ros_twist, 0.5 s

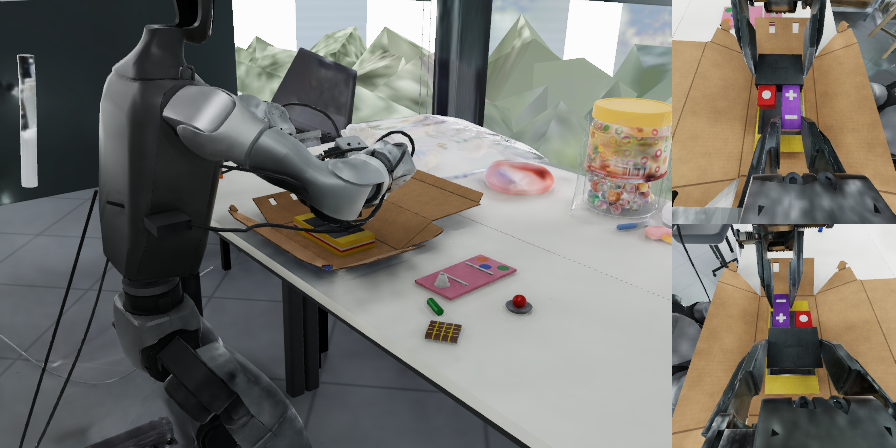R 274 -45 72, -1 79 -61, 100 1 0, 56. L 259 22 65, 3 -73 -68, -100 -3 -2, 20. Camera -351 -951 479, 52 77 -37, 83 -56 -1

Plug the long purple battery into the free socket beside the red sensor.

right_twist: {linear: {x: -0.001, y: 0.000, z: 0.000}, angular: {x: 0.00, y: 0.00, z: 0.00}}
right_gripper: {position: 0.040}
left_twist: {linear: {x: 0.000, y: 0.009, z: -0.001}, angular: {x: 0.00, y: 0.00, z: 0.00}}
left_gripper: {position: 0.005}
